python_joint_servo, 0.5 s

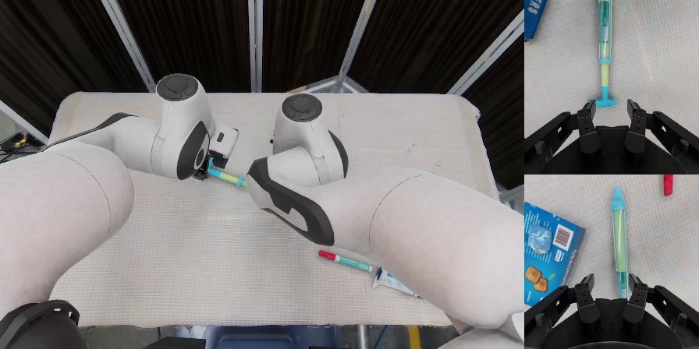R joints 10 19 11 -124 -5 141 91, 525 -52 107, -2 0 -100, -93 37 2, 58. L joints -5 15 -4 -126 1 141 51, 545 157 124, -1 -1 -100, -96 28 0, 52. Camera 233 3 870, 37 1 -93, 6 -100 1
right.servo_j([0.170, 0.327, 0.192, -2.160, -0.090, 2.457, 1.589])
right.gripper.move(0.058)
left.servo_j([-0.095, 0.259, -0.072, -2.202, 0.014, 2.455, 0.890])
left.gripper.move(0.052)

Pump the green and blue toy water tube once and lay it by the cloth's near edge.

right.servo_j([0.172, 0.270, 0.209, -2.244, -0.088, 2.505, 1.552])
left.servo_j([-0.105, 0.344, -0.072, -2.118, 0.040, 2.455, 0.902])
